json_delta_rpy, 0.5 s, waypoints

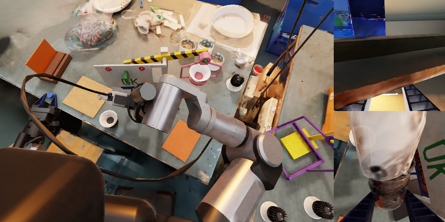R 375 -32 182, 29 46 -84, 95 -6 30, 49. L 438 464 8, 99 4 -12, -4 100 1, 48. Camera 146 -165 762, 35 4 -94, 11 -99 0

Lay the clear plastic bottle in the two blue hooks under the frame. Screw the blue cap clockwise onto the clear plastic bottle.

{"right": {"position": {"x": -0.1, "y": 0.2, "z": 0.1}, "grip": 0.36}, "left": {"position": {"x": 1.7, "y": -0.3, "z": 1.1}, "rotation": {"roll": -0.5, "pitch": -0.1, "yaw": 0.0}, "grip": 0.16}}
